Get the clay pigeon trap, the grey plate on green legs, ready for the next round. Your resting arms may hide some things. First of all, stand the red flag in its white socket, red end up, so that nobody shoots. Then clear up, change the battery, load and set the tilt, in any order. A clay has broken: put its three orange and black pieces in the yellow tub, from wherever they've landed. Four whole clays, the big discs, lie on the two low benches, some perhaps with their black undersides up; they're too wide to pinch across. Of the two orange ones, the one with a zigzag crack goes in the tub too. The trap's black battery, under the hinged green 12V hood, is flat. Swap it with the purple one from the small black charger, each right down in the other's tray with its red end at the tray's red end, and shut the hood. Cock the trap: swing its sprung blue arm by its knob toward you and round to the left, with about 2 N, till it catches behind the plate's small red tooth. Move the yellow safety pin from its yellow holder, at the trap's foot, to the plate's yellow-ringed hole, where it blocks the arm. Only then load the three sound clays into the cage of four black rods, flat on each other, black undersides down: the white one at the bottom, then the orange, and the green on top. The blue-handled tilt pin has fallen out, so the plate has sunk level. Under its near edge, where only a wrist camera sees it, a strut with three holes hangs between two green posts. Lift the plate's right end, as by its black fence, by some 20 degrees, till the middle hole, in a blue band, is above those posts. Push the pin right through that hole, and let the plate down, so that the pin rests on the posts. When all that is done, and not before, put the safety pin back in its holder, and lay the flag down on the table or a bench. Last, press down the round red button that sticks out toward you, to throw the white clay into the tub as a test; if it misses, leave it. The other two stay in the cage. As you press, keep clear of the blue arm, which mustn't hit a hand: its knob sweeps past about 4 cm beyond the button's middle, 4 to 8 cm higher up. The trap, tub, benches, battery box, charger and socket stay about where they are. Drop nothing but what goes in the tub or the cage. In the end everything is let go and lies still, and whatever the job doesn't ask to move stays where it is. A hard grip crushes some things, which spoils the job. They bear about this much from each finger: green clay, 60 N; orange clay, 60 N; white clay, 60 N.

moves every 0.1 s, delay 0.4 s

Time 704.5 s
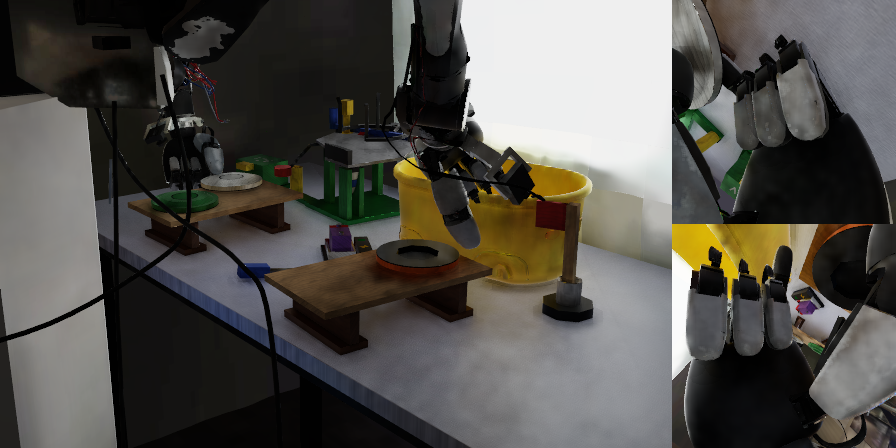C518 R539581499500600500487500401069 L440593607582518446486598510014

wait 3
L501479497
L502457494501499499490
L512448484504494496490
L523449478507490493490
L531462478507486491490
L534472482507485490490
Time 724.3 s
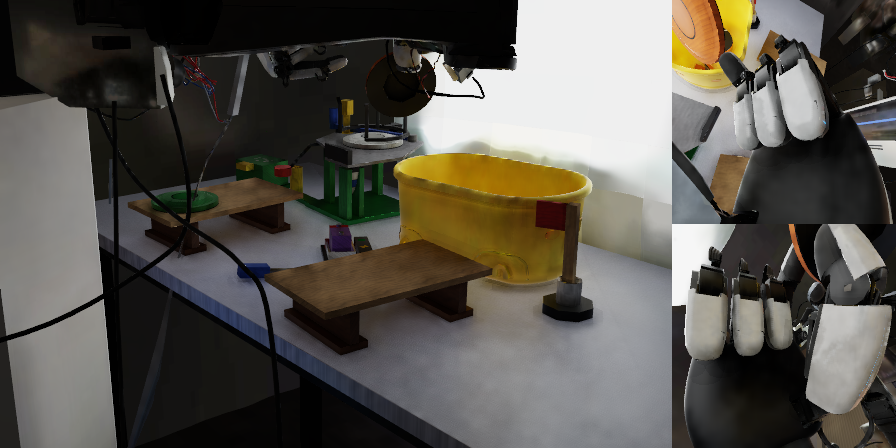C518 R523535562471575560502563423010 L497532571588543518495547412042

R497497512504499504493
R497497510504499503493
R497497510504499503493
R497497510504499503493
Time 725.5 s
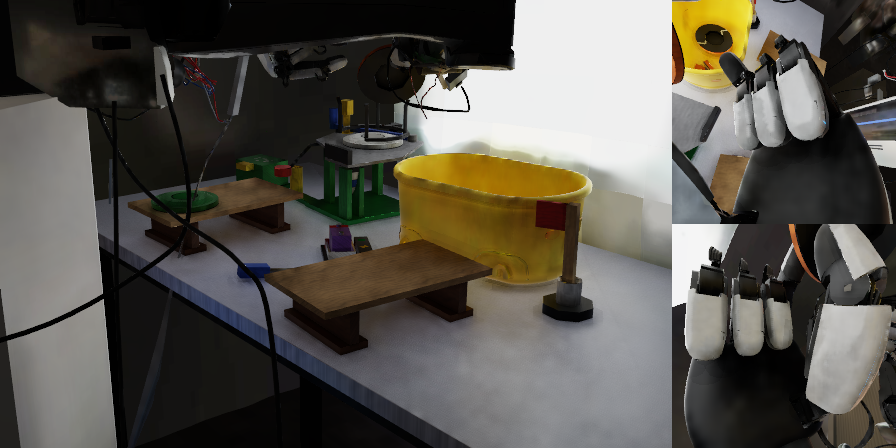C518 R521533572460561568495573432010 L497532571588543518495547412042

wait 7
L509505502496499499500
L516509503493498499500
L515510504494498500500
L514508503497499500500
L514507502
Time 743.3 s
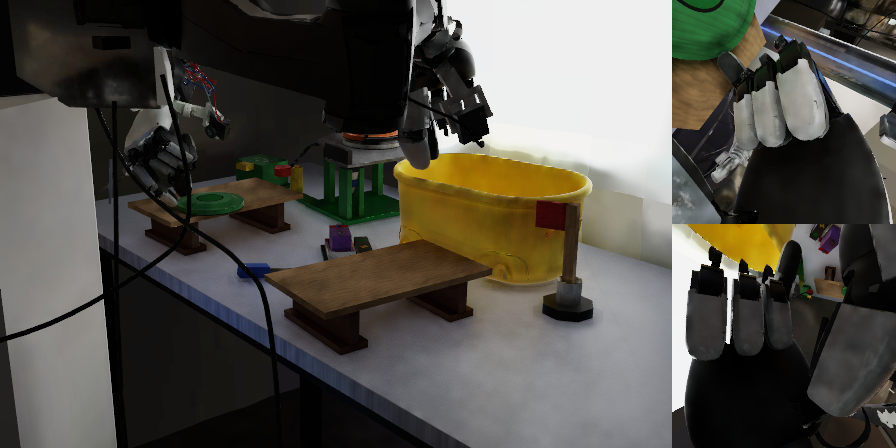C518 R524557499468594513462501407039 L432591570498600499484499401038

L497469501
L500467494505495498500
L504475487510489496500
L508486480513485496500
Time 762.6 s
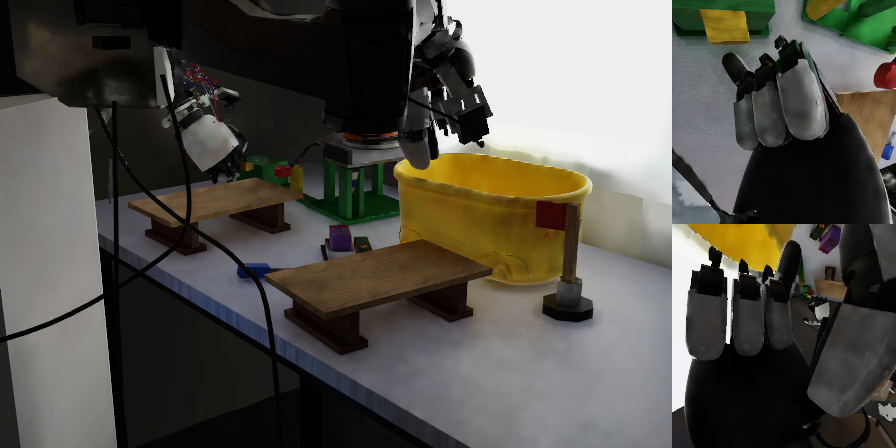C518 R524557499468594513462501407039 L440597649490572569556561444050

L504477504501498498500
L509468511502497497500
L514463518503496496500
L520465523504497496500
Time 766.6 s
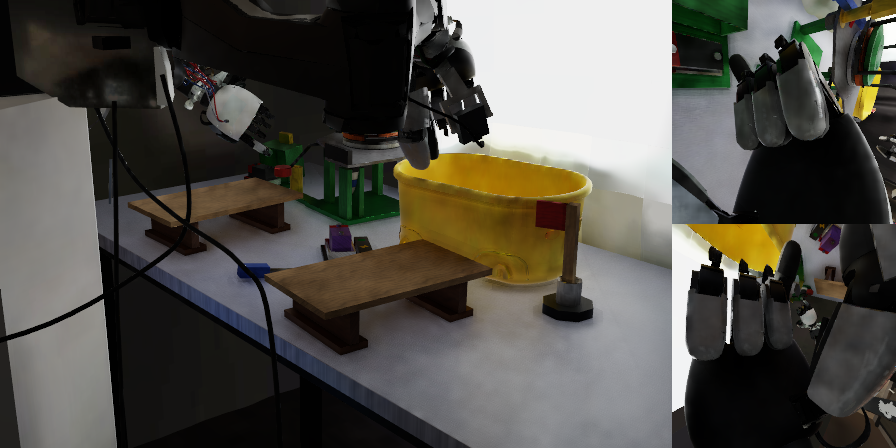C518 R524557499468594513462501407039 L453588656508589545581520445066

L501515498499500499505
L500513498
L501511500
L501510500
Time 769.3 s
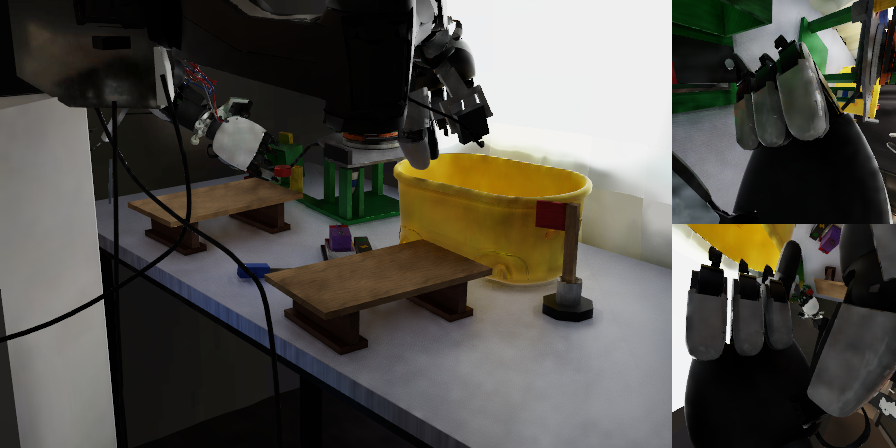C518 R524557499468594513462501407039 L457601656518587545581514442054

L502474463500505501490
L502480462500504501490
L501486474
L501487474499503500490
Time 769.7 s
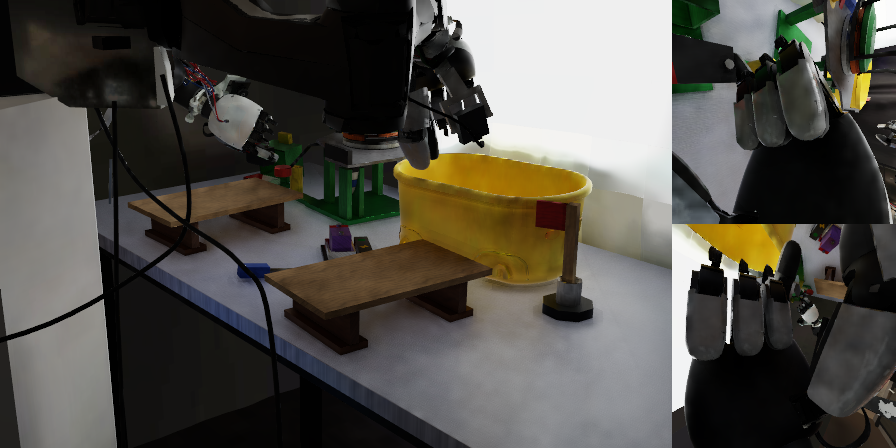C518 R524557499468594513462501407039 L457587647520587545578514439054

L502487470500505500490
L502486463500506500490
L501490473500504500490
L501491473500503500490
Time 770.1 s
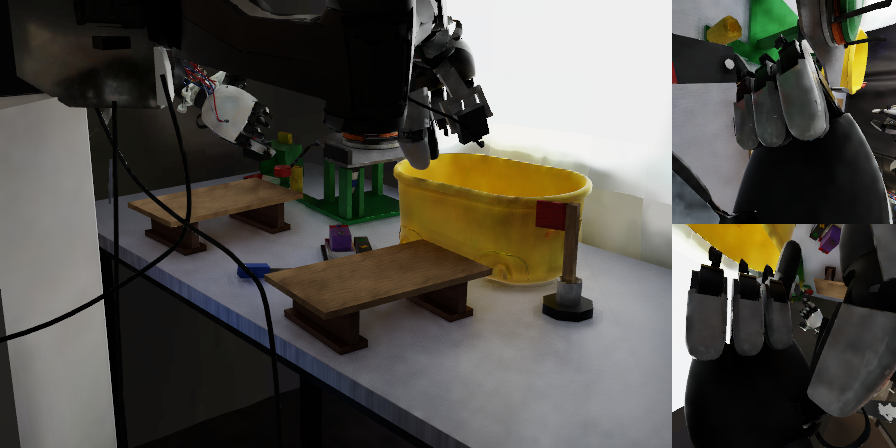C518 R524557499468594513462501407039 L457583636520588543575515435054

L501491469501504499490
L501490461500505499490
L500493472499504500490
L500499473499504500490
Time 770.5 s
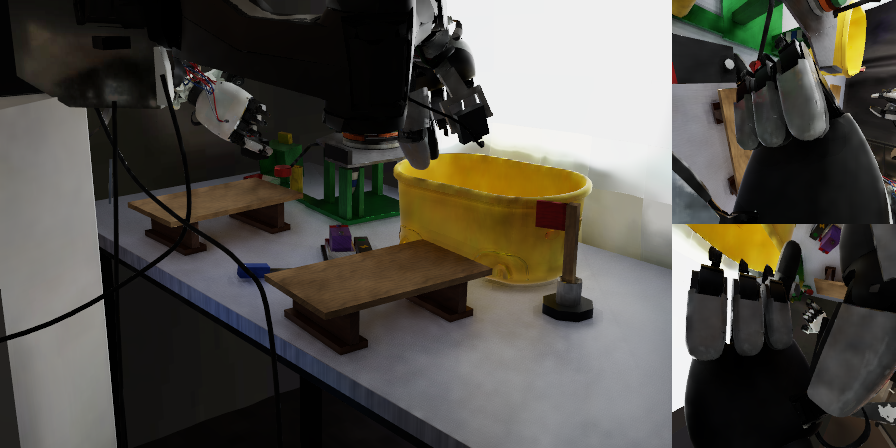C518 R524557499468594513462501407039 L457580625523588542571515431054

L501503472500504499490
L500505470499504499490
L500506473499503500490
L500502485
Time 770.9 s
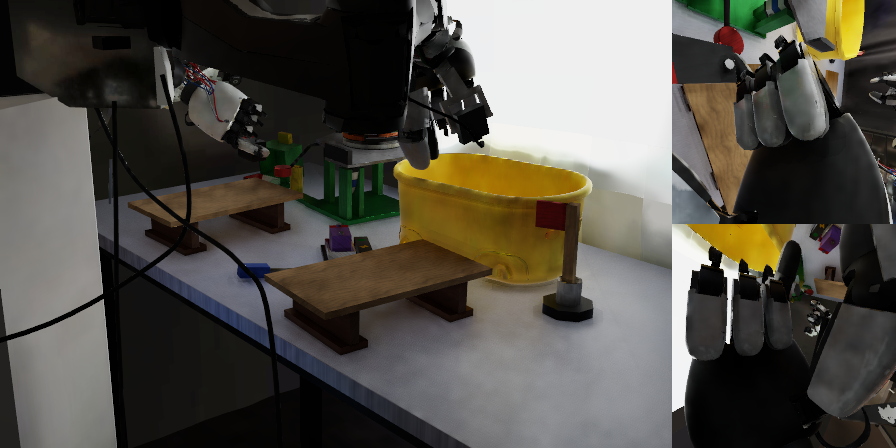C518 R524557499468594513462501407039 L457578613526587542566516427054

L501505494
L501509499
L501511500
L500511499
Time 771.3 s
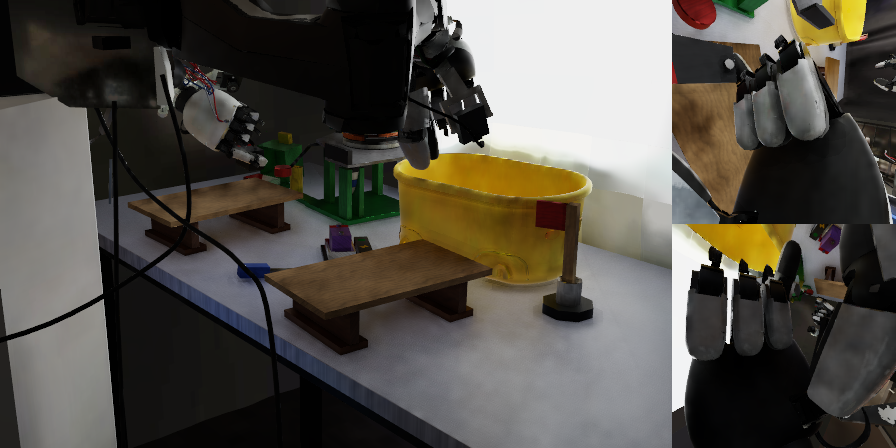C518 R524557499468594513462501407039 L456581603528588540563515424054

L501509499
L501508499
L501508499
L500508499
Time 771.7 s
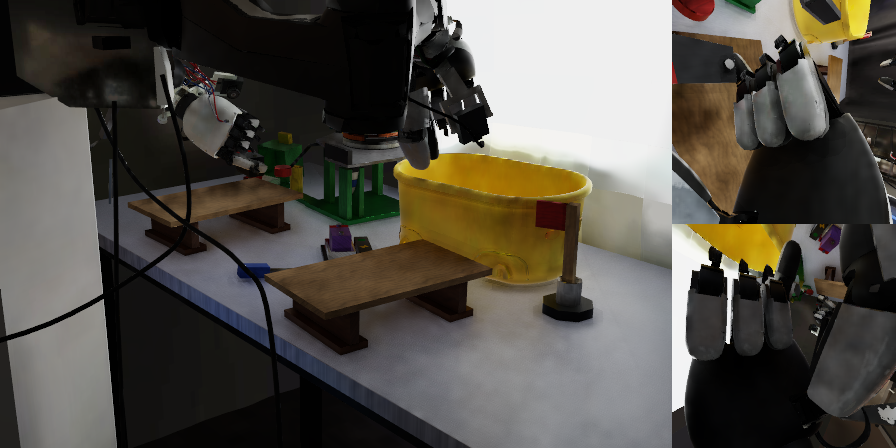C518 R524557499468594513462501407039 L456583603528587540563515424054

L500505500
L501502500
hold
hold
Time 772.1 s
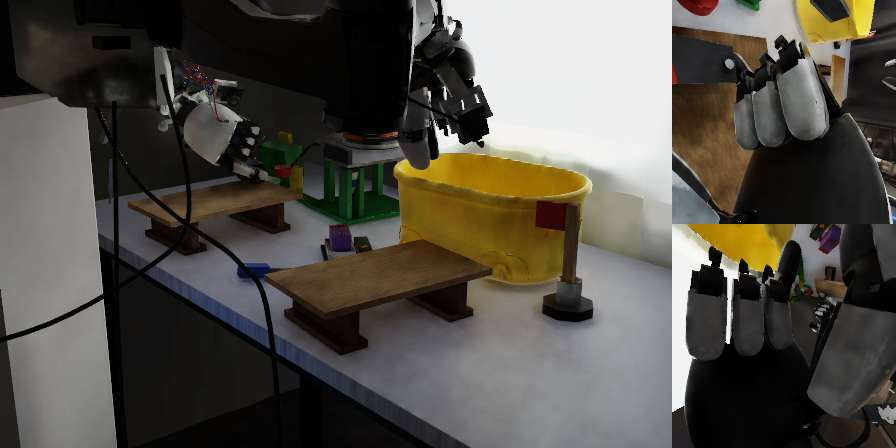C518 R524557499468594513462501407039 L457586603528587540563515424054

hold
hold
L500500500500500499526
L500500499500500499526
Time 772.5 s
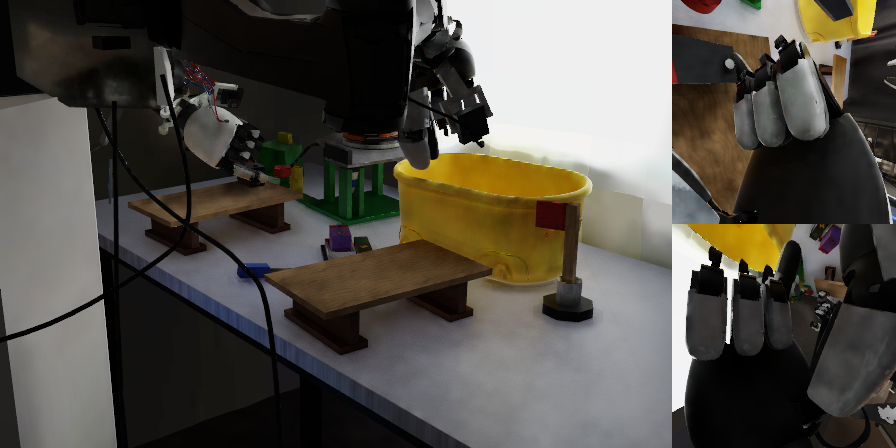C518 R524557499468594513462501407039 L457587603528587540563515424054

L500500499500500500522
L499500500500500500513
L500485500500500500508
L500470500500500500506
L509466491500504500505
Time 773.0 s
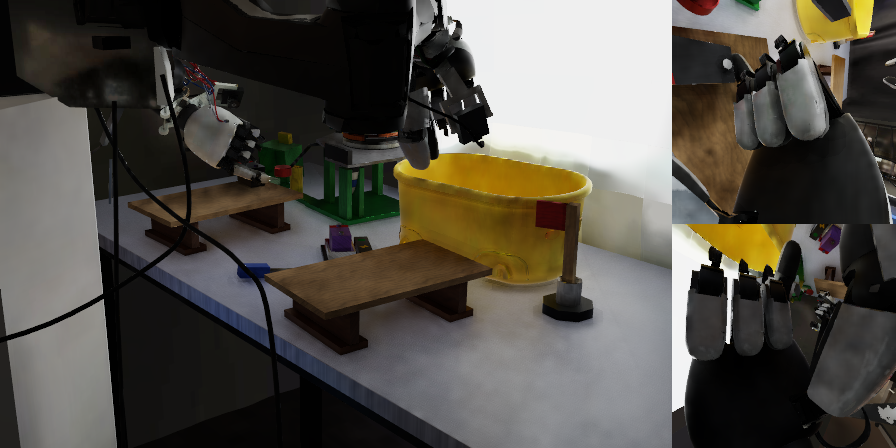C518 R524557499468594513462501407039 L457587603529587540563514424063

L517471482501507500505
L518480480501506499505
L518490476500506499505
L519498472500507499500
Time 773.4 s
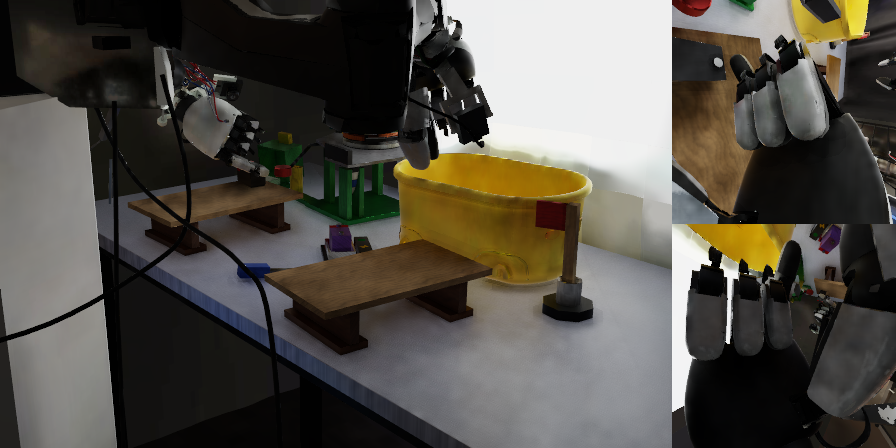C518 R524557499468594513462501407039 L457582602528588539563514423069

L522500468500509498500
L514501479500506499500
L514503479500505499500
L517506474499506500500
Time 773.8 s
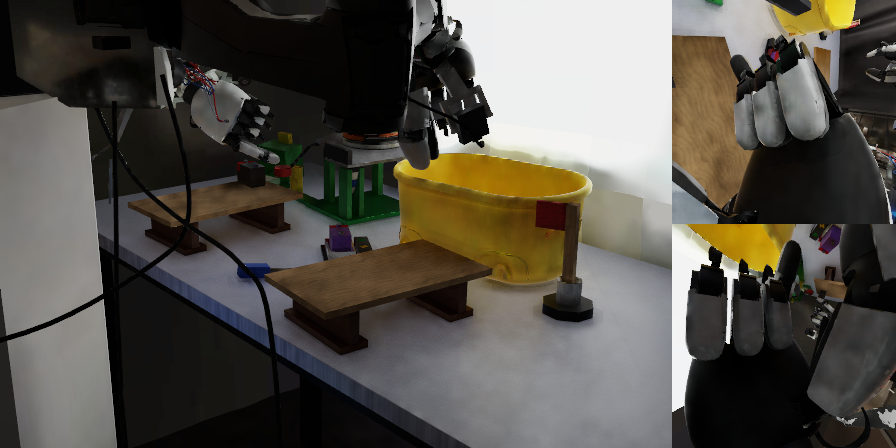C518 R524557499468594513462501407039 L463576594532588536556513419070

L522507467499508499500
L515505476499506498500
L515506477500505499500
L518508473500506500500
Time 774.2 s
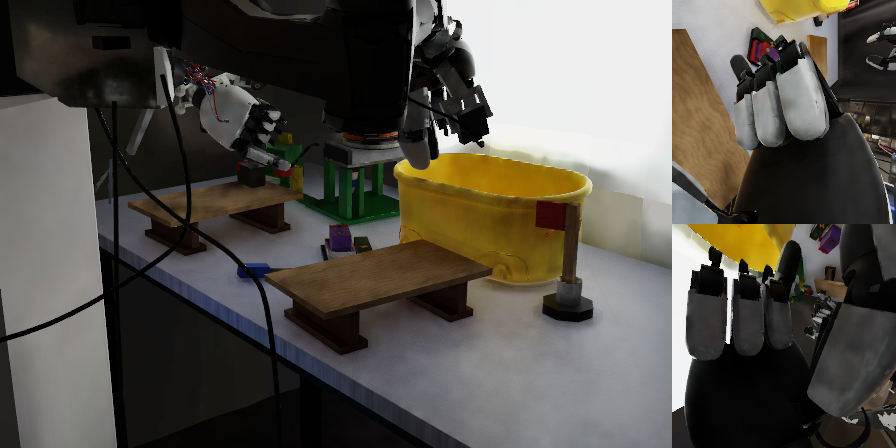C518 R524557499468594513462501407039 L469577585535588534550513414070

L524508467500508498500
L516506475499506498500
L516507476499505499500
L519509474500505500500
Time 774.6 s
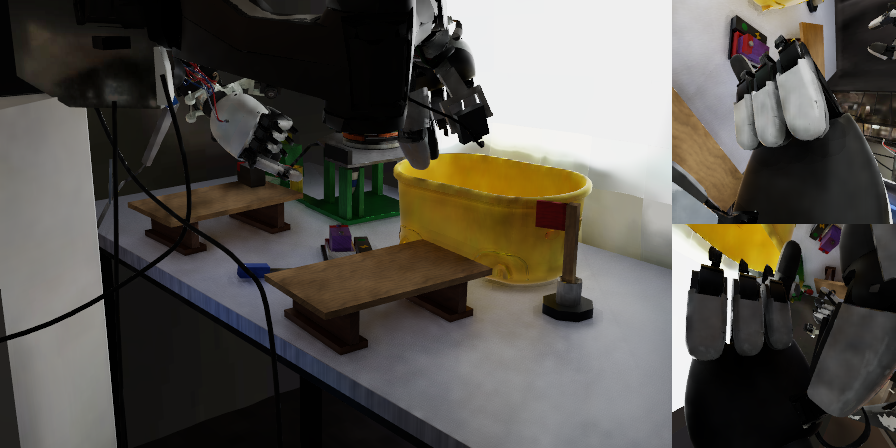C518 R524557499468594513462501407040 L476580576538587530543513410070

L524509468500507499500
L516506476500506499500
L516508476500505500500
L520512475501505501500
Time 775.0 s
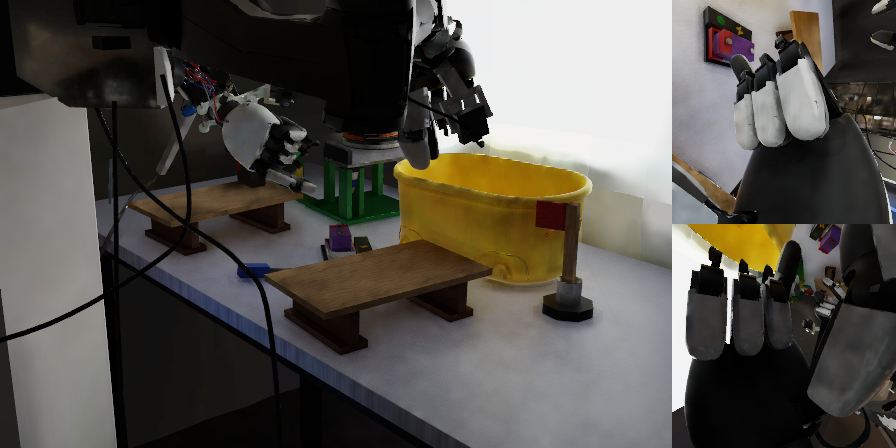C518 R524557499468594513462501407040 L483582567541587527536512408070

L525514470501507500500
L517509477500506499500
L512514484500504499500
L510519489501503500500
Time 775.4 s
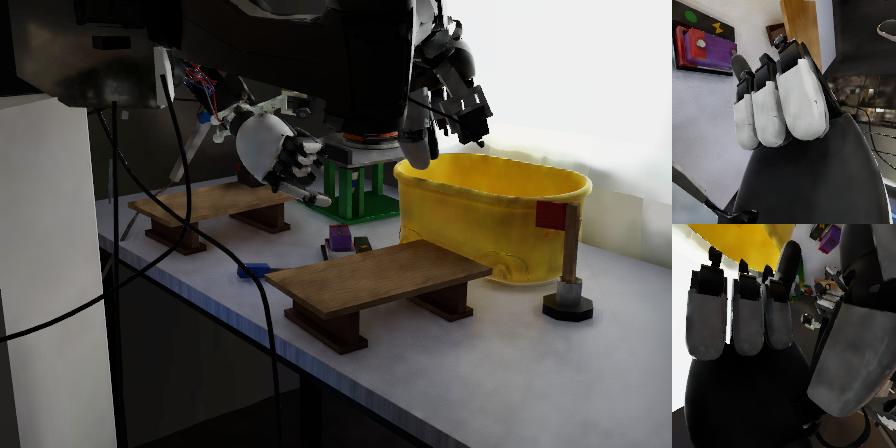C518 R524557499468594513462501407040 L488585559542587525531512406070

L509522491
L506516491
L503514494
L501513497
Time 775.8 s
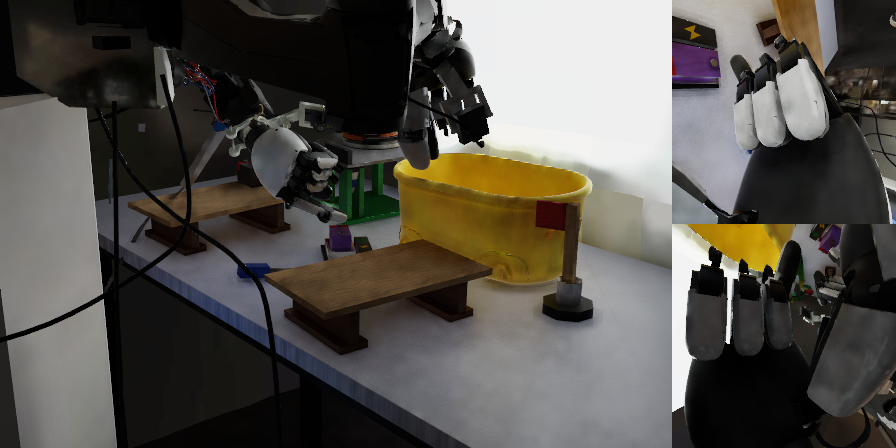C518 R524557499468594513462501407040 L495589552544587523525513404070

L500513498
L499511498
L500509499
L500509499
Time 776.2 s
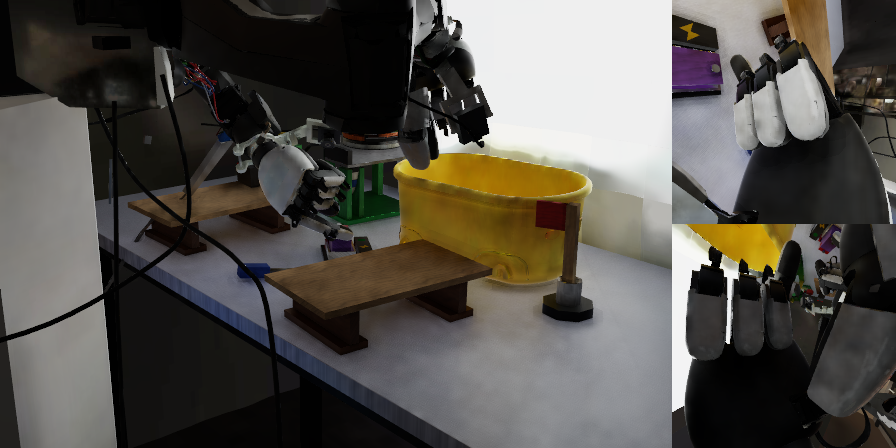C518 R524557499468594513462501407040 L497595550544587523524514404070

L500509499
L499508499
L499505499
L500502499
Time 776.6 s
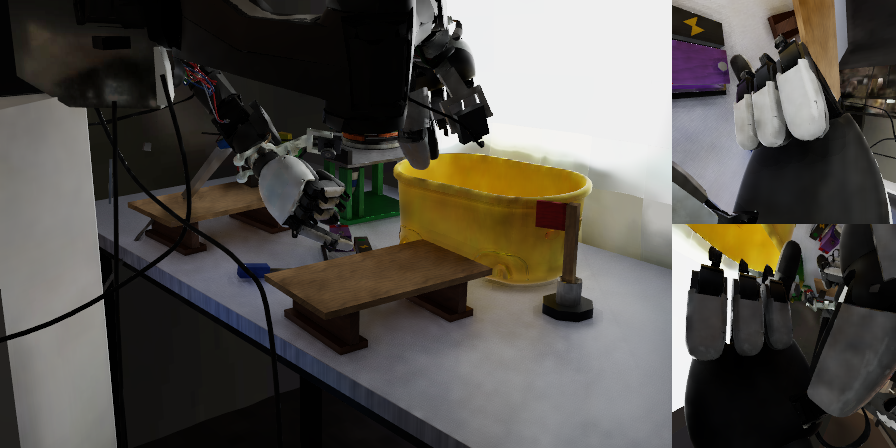C518 R524557499468594513462501407040 L497599550544587523524514404070

hold
hold
L500500499500501500460
L500500499500501500460
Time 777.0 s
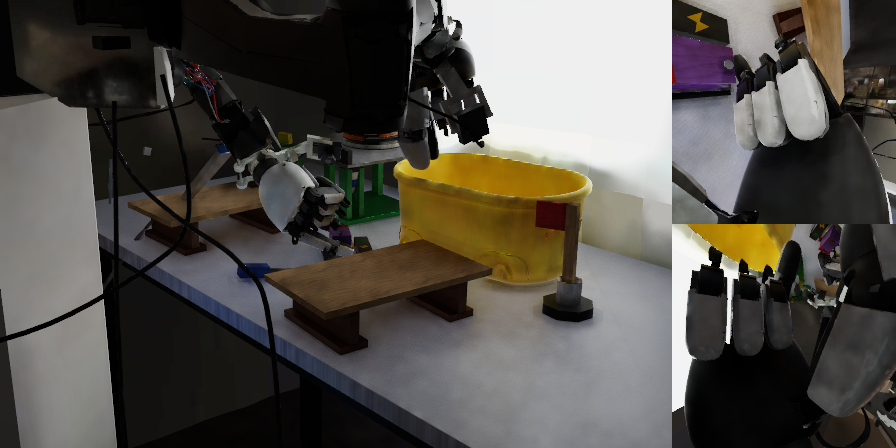C518 R524557499468594513462501407040 L497601550543587523524514404070

L500500499500500500460
L500500500500500500460
L500501500500500500460
L500500500500500500460
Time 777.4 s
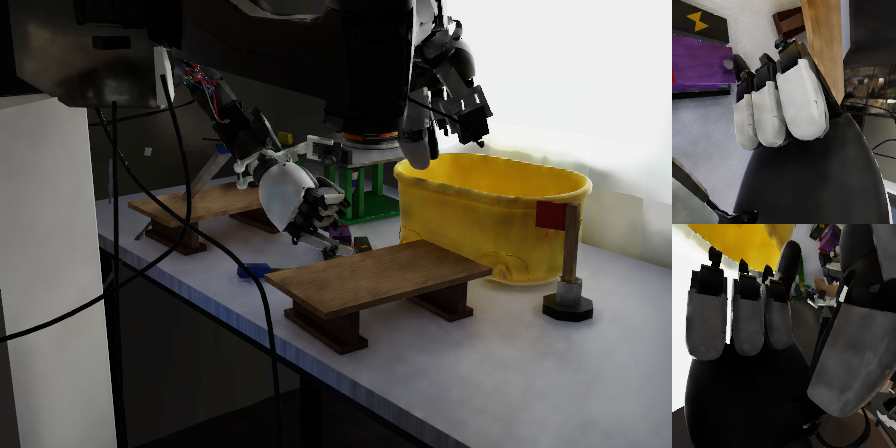C518 R524557499468594513462501407040 L497601550543587523523514404059

hold
hold
hold
hold
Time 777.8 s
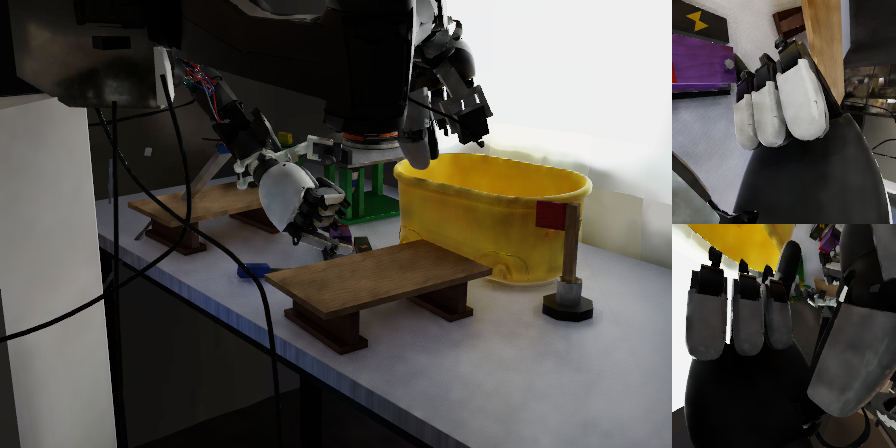C518 R524557499468594513462501407040 L497601550543587523523514404054

L499479501
L498459502
L491451520498495501490
L482455539497490503490
L478468547497489504490
L480476547498489503490
L481482541497489503490
L487489526498493502490
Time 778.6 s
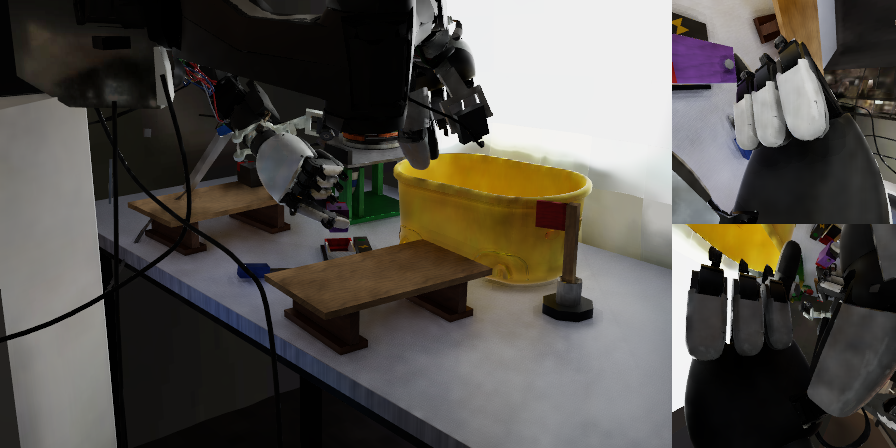C518 R524557499468594513462501407040 L493588553537591519528509404054

L487490527498494502490
L484489530497492503490
L481487536496490503490
L487490529499493502490
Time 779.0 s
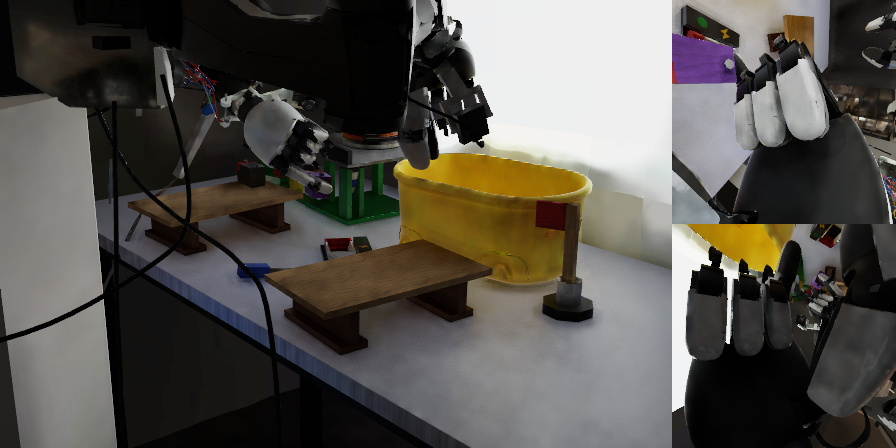C518 R524557499468594513462501407040 L487581565532592520538507408054

L488491529499493502490
L486490531498493502490
L483489536497491502490
L488492529499493501490
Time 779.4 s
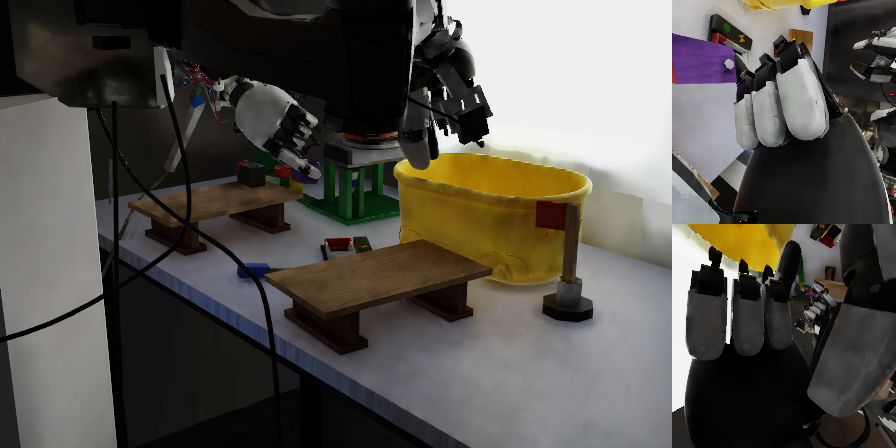C518 R524557499468594513462501407040 L482578575526595518546504411054

L490493529499493501490
L489494532499493502490
L487494537499492502490
L490495529500494501490
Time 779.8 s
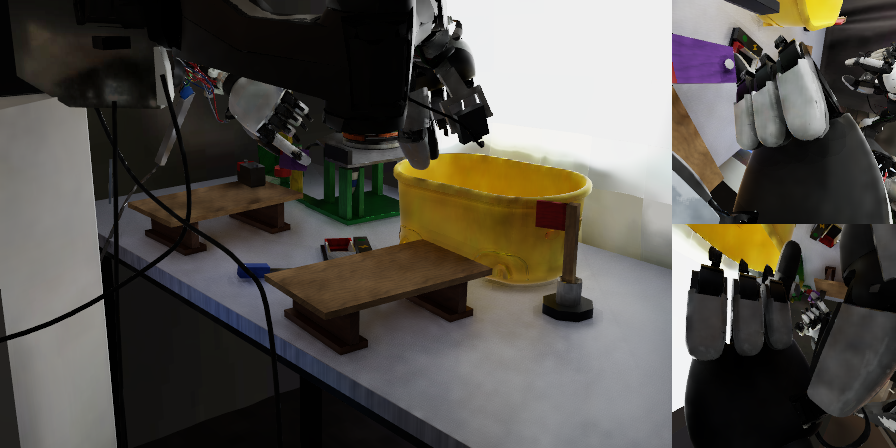C518 R524557499468594513462501407040 L477575585522596517554503416054

L491497529501495500490
L491500532501495500490
L489502538501493501490
L493501527501495501490
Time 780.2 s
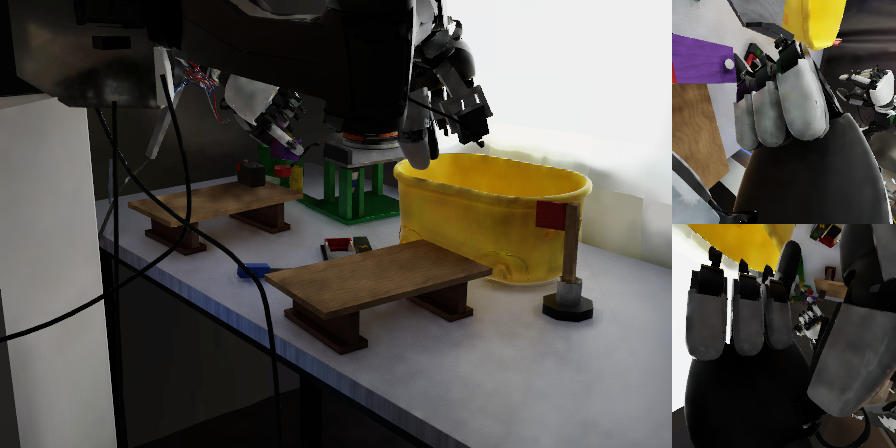C518 R524557499468594513462501407040 L473574596518597517561502421054

L494504525501496500490
L494506530502496499490
L492510537503495500490
L495507526502496500490
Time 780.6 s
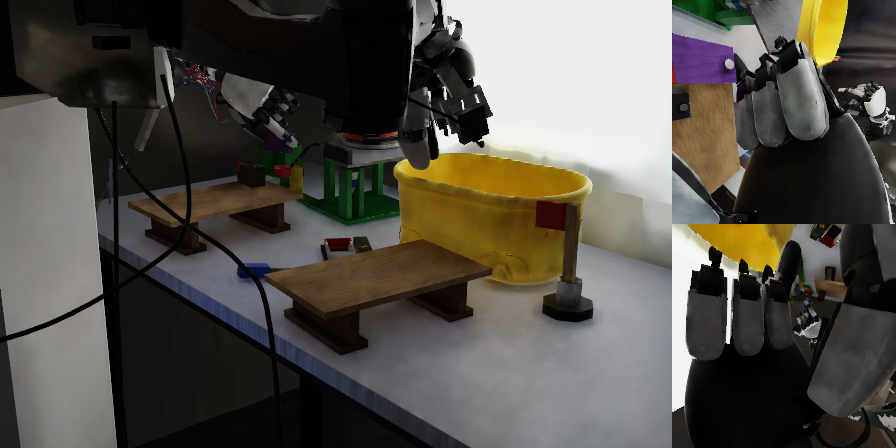C518 R524557499468594513462501407040 L469573608516597520567504426054

L495509524502497500490
L494512528503497499490
L492516535504496499490
L495512524502497499490
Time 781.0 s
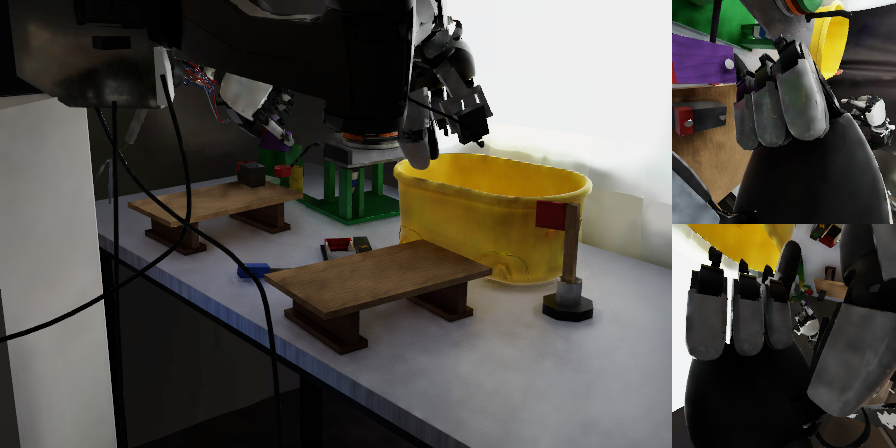C518 R524557499468594513462501407040 L467575619516596524571506430054

L494513522502498499490
L492515526502498499490
L490518534504497499490
L493514521503498499490
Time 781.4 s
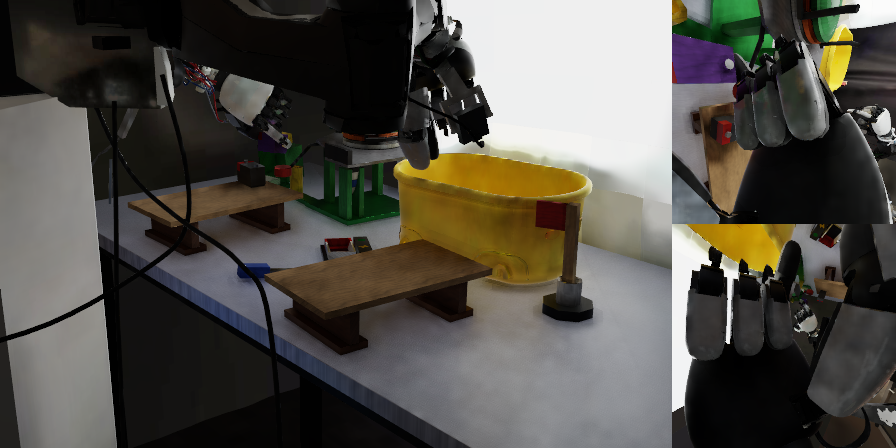C518 R524557499468594513462501407040 L465579630515595529574508433054

L493517519503498498490
L492519521503498498490
L491520526504497498490
L492518519503497498490
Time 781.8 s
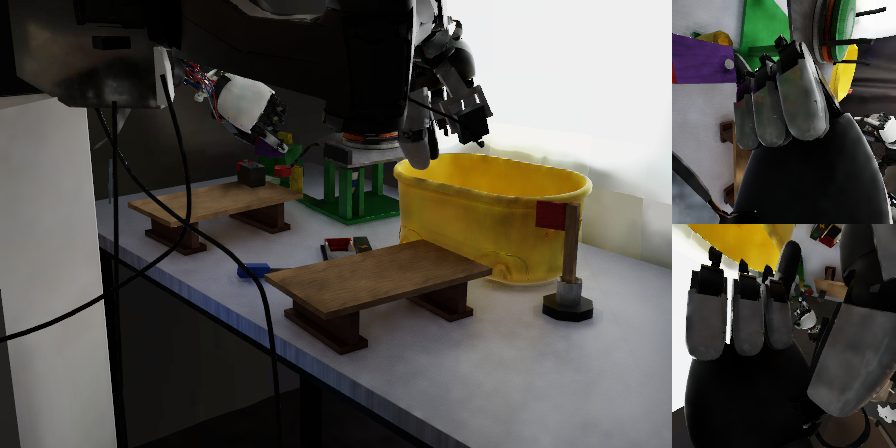C518 R524557499468594513462501407040 L462583640516593533576510436054

L494516514503498498490
L495513512503498499490
L497510510
L498507509502499499490
